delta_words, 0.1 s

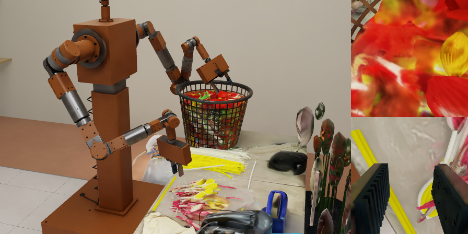R 11 857 1638, 15 98 13, 72 -2 -70, 29. L 259 600 2105, 53 82 -21, -75 35 -56, 88. Camera 927, 0 34 94, 100 0 0

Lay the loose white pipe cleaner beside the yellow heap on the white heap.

R right 27 up 10 away 46 tipaway 6 cw 14 tipright 3 open 1 L right 0
